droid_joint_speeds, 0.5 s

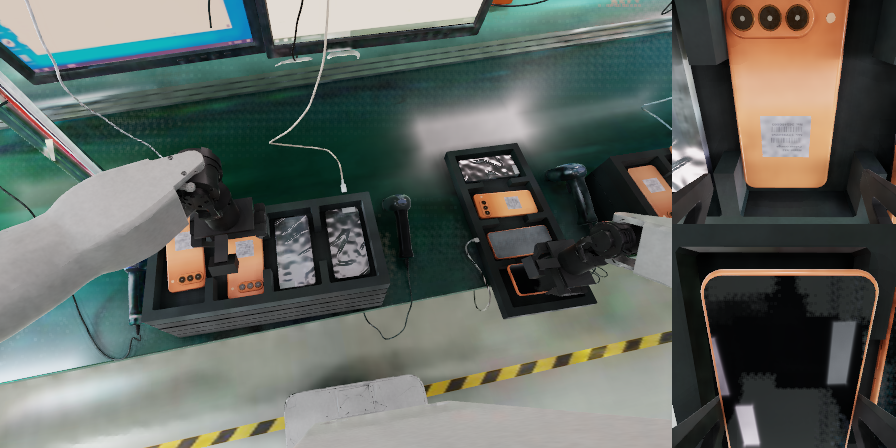R joints -25 -83 71 103 -2 -15 43, 338 -461 46, 0 12 -99, 100 0 0, 75. L joints 54 59 -77 -112 -32 -35 77, 469 209 200, 1 0 -100, -1 100 0, 89. Torso joints -205. Base. Head -9 63. Camera 168 49 803, 45 -6 -89, -15 -99 -1

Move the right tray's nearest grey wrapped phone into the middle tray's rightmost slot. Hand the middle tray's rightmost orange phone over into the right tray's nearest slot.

[0.01, 0.12, 0.04, -0.05, 0.15, -0.17, 0.00, 0.61, 0.00, 0.00, 0.00, 0.00, 0.00, 0.00, 0.00, 0.00, 0.000, 0.000, 0.000, 0.000, 0.00, 0.00]
